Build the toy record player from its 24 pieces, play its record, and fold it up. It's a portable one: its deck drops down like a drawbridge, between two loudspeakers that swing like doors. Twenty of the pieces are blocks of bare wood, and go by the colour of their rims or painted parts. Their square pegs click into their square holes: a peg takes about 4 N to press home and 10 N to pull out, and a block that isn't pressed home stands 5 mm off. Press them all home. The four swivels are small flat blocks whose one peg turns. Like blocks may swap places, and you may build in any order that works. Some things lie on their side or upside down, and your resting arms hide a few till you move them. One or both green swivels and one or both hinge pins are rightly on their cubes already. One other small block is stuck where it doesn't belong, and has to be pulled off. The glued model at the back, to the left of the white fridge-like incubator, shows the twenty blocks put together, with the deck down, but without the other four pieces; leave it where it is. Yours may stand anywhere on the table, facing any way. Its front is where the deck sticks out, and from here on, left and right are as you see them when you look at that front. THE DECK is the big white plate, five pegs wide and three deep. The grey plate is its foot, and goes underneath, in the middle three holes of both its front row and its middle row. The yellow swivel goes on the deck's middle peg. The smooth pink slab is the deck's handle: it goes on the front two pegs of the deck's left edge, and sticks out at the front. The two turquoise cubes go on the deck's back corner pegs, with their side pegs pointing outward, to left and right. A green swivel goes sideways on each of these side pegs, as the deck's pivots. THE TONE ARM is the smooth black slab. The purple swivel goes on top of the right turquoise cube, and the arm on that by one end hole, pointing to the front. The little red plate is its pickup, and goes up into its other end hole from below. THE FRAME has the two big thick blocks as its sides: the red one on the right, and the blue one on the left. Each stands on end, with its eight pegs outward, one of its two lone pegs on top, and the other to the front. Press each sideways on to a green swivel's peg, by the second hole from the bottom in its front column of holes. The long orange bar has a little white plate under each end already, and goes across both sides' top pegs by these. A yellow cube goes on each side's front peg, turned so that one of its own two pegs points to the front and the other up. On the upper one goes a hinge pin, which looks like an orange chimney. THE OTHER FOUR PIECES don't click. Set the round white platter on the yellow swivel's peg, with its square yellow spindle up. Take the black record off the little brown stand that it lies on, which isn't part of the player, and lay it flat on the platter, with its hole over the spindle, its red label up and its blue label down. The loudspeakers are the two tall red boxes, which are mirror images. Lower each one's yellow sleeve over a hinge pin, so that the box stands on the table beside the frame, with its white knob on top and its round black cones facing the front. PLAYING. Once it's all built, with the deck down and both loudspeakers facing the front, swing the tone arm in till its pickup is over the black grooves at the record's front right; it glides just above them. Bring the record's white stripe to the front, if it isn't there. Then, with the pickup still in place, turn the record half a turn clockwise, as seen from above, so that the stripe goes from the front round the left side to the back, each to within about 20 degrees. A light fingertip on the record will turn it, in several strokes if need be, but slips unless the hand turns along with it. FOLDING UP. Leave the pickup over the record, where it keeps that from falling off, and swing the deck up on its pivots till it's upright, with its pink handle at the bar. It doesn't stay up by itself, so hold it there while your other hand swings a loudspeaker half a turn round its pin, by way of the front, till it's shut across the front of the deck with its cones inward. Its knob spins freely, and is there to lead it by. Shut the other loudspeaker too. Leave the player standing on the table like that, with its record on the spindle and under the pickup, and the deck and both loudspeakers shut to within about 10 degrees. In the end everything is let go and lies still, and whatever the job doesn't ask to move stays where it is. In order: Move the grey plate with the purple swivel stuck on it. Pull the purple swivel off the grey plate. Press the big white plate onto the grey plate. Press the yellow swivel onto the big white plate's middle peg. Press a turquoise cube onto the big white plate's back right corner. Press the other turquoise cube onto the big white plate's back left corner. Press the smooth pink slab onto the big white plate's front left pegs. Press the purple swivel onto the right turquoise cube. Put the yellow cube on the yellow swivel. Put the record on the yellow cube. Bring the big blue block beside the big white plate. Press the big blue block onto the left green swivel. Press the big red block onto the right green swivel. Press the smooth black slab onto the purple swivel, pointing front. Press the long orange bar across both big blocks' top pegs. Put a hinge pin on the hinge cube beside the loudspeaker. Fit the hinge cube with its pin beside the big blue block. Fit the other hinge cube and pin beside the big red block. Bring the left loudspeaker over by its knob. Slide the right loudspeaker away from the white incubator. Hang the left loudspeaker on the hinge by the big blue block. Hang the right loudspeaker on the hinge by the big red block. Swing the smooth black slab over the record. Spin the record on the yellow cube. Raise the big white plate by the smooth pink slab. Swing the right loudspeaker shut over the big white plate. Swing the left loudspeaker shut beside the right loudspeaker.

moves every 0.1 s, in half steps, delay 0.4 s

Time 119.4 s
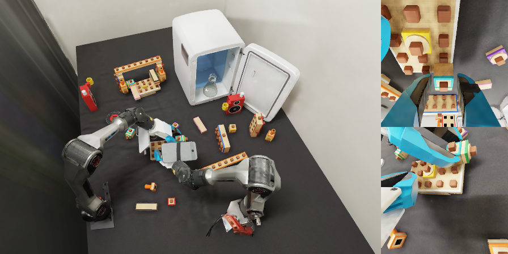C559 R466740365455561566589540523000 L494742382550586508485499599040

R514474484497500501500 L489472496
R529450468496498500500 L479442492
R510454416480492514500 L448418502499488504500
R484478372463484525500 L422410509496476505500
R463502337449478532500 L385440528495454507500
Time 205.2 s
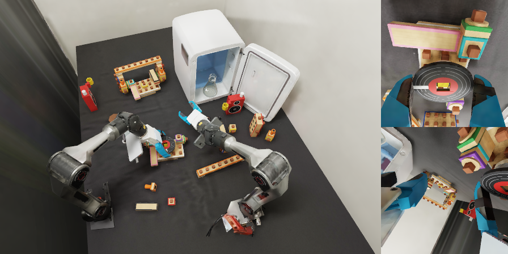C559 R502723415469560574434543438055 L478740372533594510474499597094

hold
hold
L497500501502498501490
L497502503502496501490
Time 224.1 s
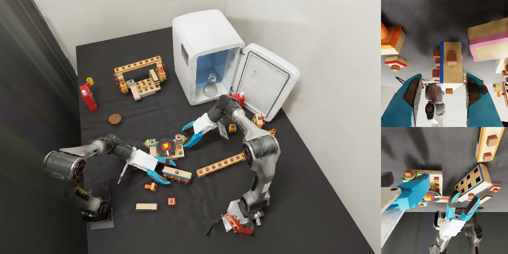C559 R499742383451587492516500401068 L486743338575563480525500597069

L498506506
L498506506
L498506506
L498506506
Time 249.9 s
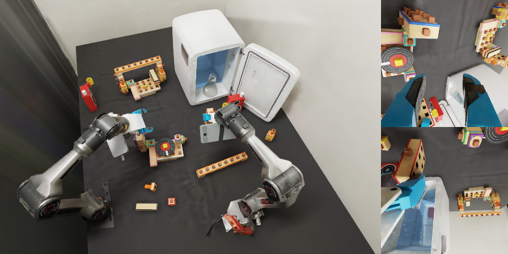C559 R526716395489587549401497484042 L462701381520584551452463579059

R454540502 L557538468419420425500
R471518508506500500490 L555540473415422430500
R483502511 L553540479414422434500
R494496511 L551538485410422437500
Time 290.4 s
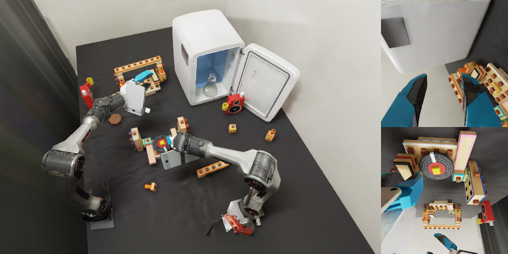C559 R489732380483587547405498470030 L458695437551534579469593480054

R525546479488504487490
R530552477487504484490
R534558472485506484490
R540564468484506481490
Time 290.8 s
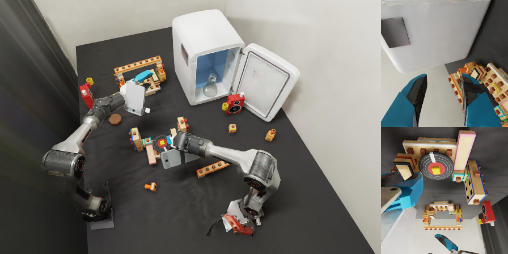C559 R489733379484587546405497470030 L458695437551534579469593480054

R539560470484506481490
R537558469485506484490
R537558469485506484490
R537558469485506482490
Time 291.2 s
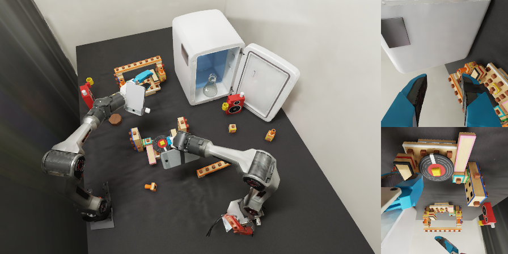C559 R489733379484588545404498471030 L458695437551534579469593480054

R539558470485506482490
R538558472485506482490
R527540485490502486490
R514518497496500492490
R509512499498500493490
R503506503500498496490
R504506501
R504508501
R504508501
R504508501
R504508501
R504508501
R504508501
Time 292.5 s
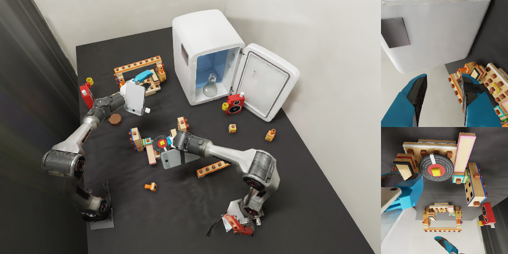C559 R489734379484588545405498470030 L458695437551534579469593480054

R502506501
R503506499
R503506499
R502506501
R503506499
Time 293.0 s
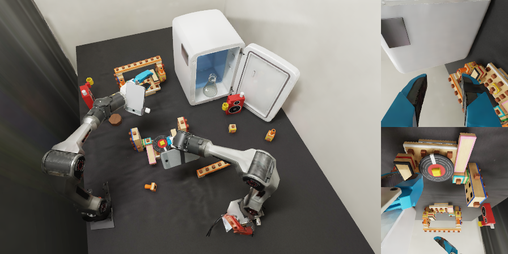C559 R489734379485588545405499470030 L458695437551534579469593480054

R503506499
R503506499
R502506501
R502504501
R503504499
R499498504502500501490
R493492508503498503490
R490492505499512502490
R486494503497526503490
R484494503497538503490
R485494501499542504490
R489494502501528503490
R492496504504514501490
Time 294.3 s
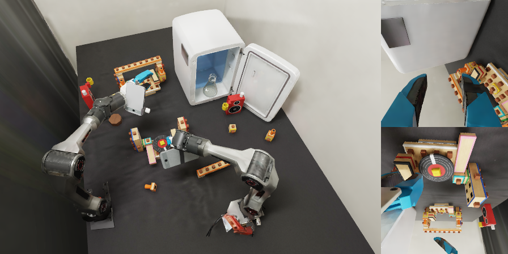C559 R489733379487589544403499474030 L458695437551534579469593480054

R495496502
R495496502
R495496502
R495496502
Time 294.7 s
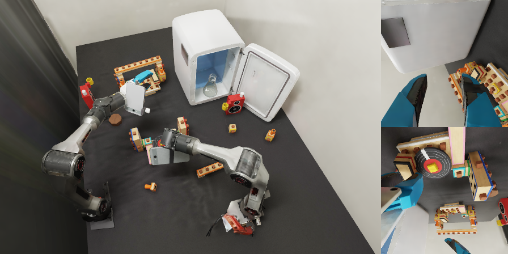C559 R487733379495589544400498492030 L458695437551534579469593480054

R495496502
R497496503
R497496503
R497496503
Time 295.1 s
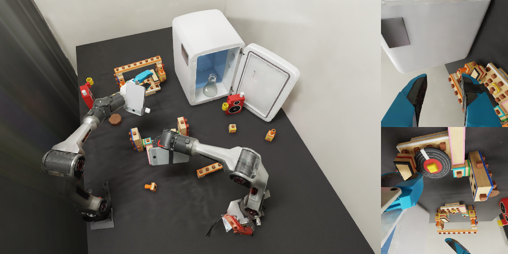C559 R487733379495589545400498492030 L458695437551534579469593480054

R497496503
R497496503
R497496503
R499498502500500500527
R500502500500500500527
R500500500500500500523
R495484502503500503505
R489470507505498508500
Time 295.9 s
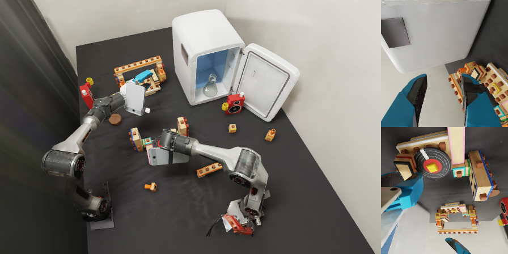C559 R488735379496589545400500493042 L458695437551534579469593480054

R488470508505498508500
R486470508505498508500
R486470508505498508500
R488470508505498508500
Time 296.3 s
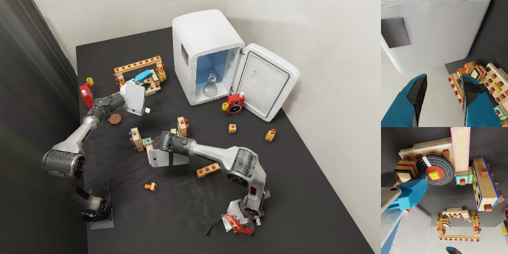C559 R489738378499590543400502494055 L458695437551534579469593480054

R489474507504498506500
R492480505
R493488506
R496492505
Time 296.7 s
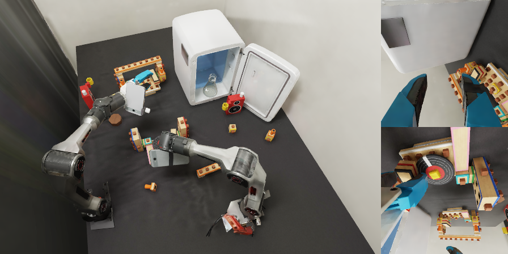C559 R489737378498590543400501494055 L458695437551534579469593480054

R497494503
R497496501
hold
hold
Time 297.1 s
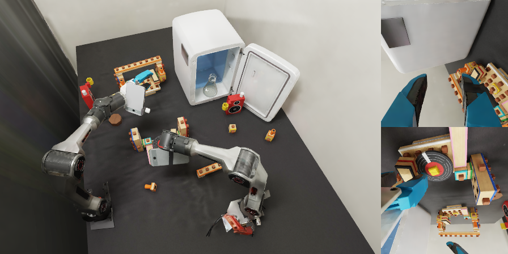C559 R488735378497590544400500494055 L458695437551534579469593480054

hold
hold
R501470492502496507500
R503440486504492512500 L503500499
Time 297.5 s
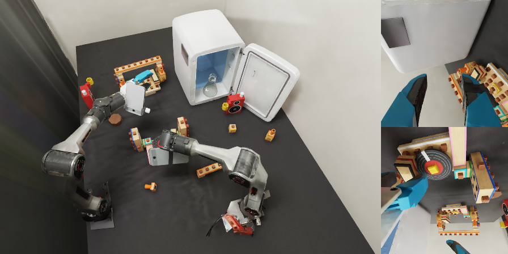C559 R488734379496589545400499494055 L458695437551534579469593480054

R516408514514480514500
R528396545521472512500
R543400578528466504500 L526512476498510506500
R554404601536464496500 L550520452496520511500
R565410607541466488500 L579534419495534519500
R569412607543466482500 L599542394495544526500
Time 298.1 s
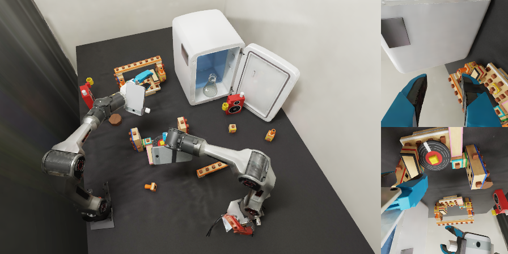C559 R489721380485586549402492485055 L458695437551534579469593480054

R571416595542470479500 L604550375496550533500
R571418584543474477500 L599552366497552537500
R565430567538478478500 L587552358503554544500
R558438556534482478500 L576554353505556549500
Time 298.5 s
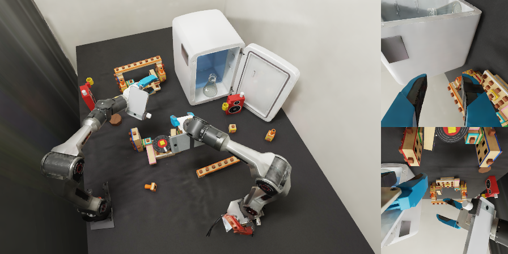C559 R499704397477575562406500466055 L467698428559540570459590483054

R546452543526486482500 L568548352517562558500
R539460534521490484500 L563544355527566566500
R522478521512492490500 L576530377544570570500
R510492512508496496500 L589518399558572569500
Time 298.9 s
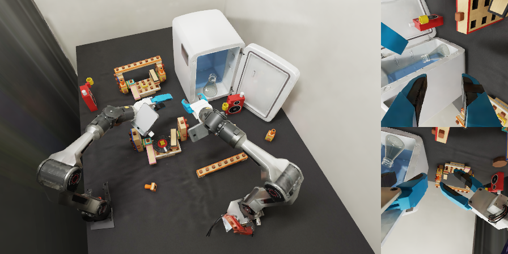C559 R511692409477563574412518456055 L483705405567554551437578500054

R502500507 L613510420561568553500
R499504504 L632504438558562539500
R499502504 L641520444548554526500
R499502504 L643536442539550521500
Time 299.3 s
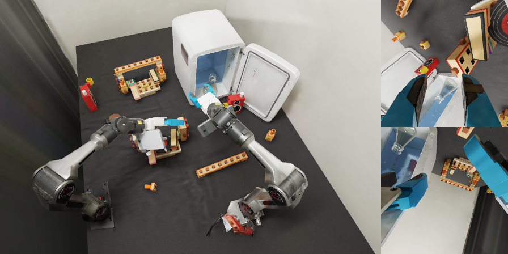C559 R516686413477558578416528454055 L498712379561571536423541549054

L635554437530544516500
L628568432523542513500
L611576437518534509500
L599580441514530507500
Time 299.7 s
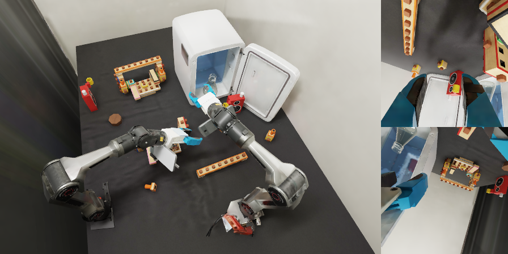C559 R515687413477558578416529454055 L520717367560573533441513579054

L581574455511524504500
L569568468510518502500
L554556486507510498500
L544544497505506498500
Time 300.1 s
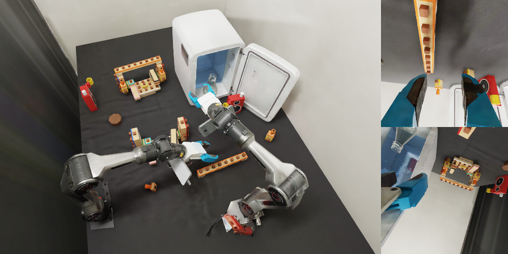C559 R515687413477557578416528454055 L534730356559576527455503589054

L533522504504502495500
L524504505502500494500
L520492503503500493500
L518490503502500494500
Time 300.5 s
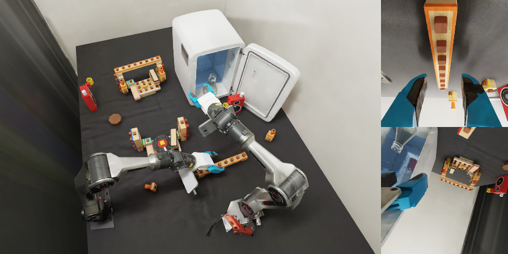C559 R515687413477557578416528454055 L541743352558577524463499593054

L516492502
L516492502
L513494500
L509496499
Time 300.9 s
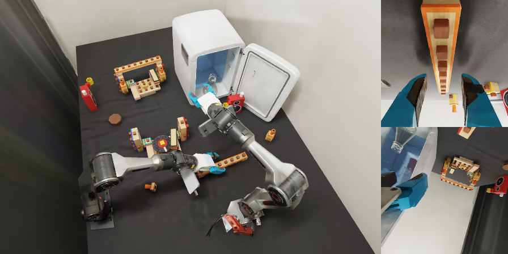C559 R515687413477557578416528454055 L542744352559577525462499593054

L504498500
hold
hold
hold
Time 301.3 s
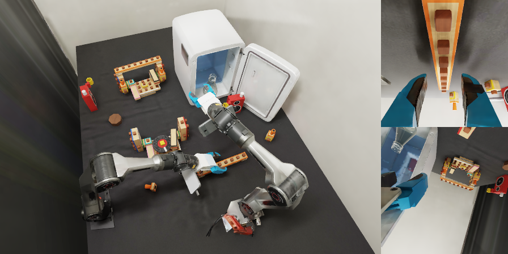C559 R515687413477557578416528454055 L543743352560576525462499593054

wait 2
L503514503
L504528506
L508534507
L509534510
L507532509
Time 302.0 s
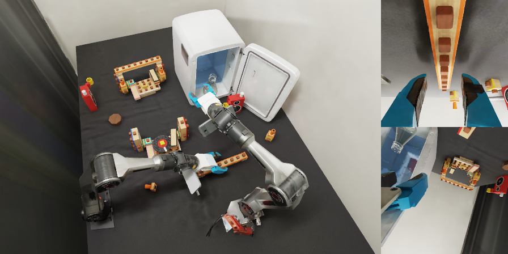C559 R515687413477557579416528454055 L544744353560576525463499593054

L507526509
L507518509
L505512510
L504506508
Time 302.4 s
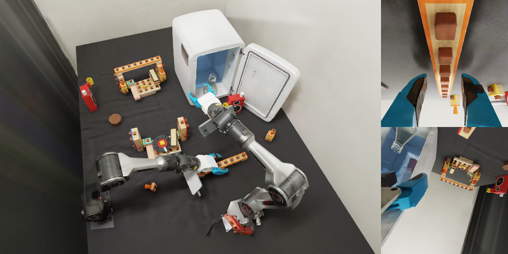C559 R515687413477557579416528454055 L545750353560576525463499593054

L502502507
L499500508
L499498508
L497498507
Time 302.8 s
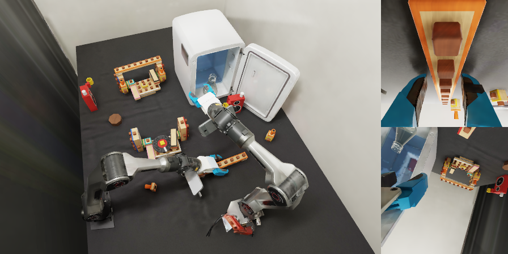C559 R515687413477557579416528454055 L546752353560576525463499593054

L497500507
L498500506
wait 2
L497500501500500500460
L498500499500500500460
L498502499498500499460
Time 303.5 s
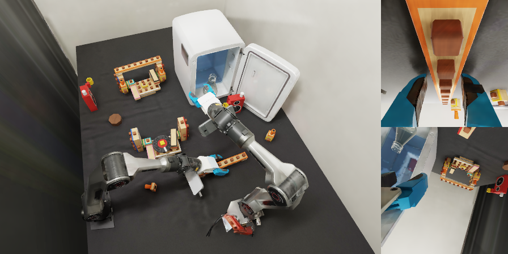C559 R515687413477557579416528454055 L547752353560576525463499593054

L498502499497500501471
L499502497497500501471
L499502497499500502471
hold
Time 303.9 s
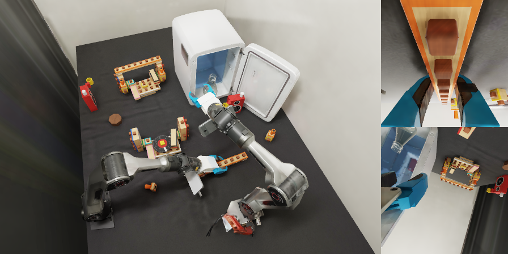C559 R515687413477557579416528454055 L547752354560576525463499593029

hold
hold
hold
hold
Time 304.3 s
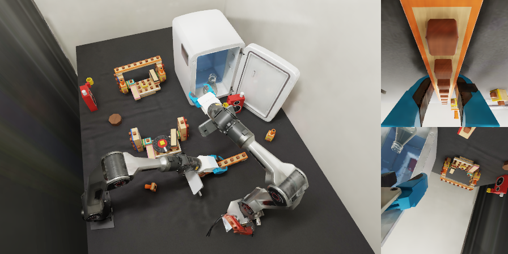C559 R515687413477557579416528454055 L547752354561576525463499593029

hold
hold
R499528508488498498465 L496470499
R496556516476496495465 L497436497
